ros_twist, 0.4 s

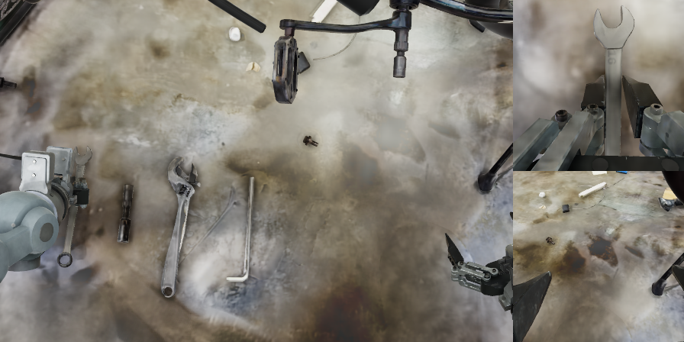R 299 -314 241, 78 25 -57, 30 -95 0, 101. L 402 324 41, 41 -3 -91, -9 -100 0, 16. Camera 136 9 1332, 21 0 -98, 1 -100 0

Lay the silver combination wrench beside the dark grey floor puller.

right_twist: {linear: {x: 0.000, y: 0.000, z: 0.000}, angular: {x: 0.00, y: 0.00, z: 0.00}}
right_gripper: {position: 0.101}
left_twist: {linear: {x: 0.006, y: 0.015, z: -0.036}, angular: {x: 0.01, y: -0.02, z: 0.02}}
left_gripper: {position: 0.000}
